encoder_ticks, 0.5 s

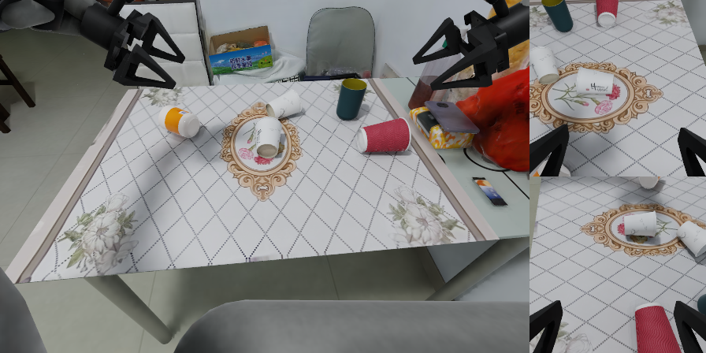R joints -79 66 -67 -78 55 -6 -80, 520 -226 251, 6 80 -60, 100 -4 5, 89. L joints -78 66 -66 -79 54 -5 -80, 521 226 253, 7 -79 -61, -100 -4 -6, 89. Torso joints 428. Base. Camera 62 61 452, 70 1 -72, 1 -100 0
1148,2796,1284,1163,2678,1985,1135,89,1156,2802,1299,1154,2668,1991,1135,89,428,0,0,2048

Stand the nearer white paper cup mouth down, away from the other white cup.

1148,2796,1284,1163,2678,1985,1135,89,1156,2802,1299,1154,2668,1991,1135,89,428,24,-6,2055
